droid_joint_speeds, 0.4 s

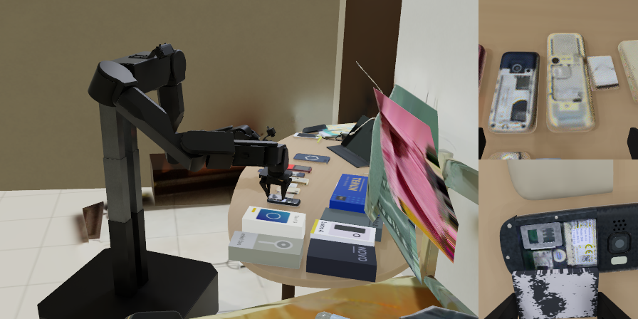R joints -60 8 62 -45 -46 55 75, 531 -34 40, -1 11 -99, 100 -5 -2, 52. L joints 2 -4 0 107 6 0 -57, 446 219 64, 79 -3 -62, -2 -100 2, 99. Camera 1001 -1659 790, -33 88 -34, 94 35 0

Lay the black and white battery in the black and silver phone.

[-0.05, -0.05, 0.20, 0.06, -0.04, -0.04, -0.14, 0.54, 0.00, 0.00, 0.00, 0.00, 0.00, 0.00, 0.00, 0.01]
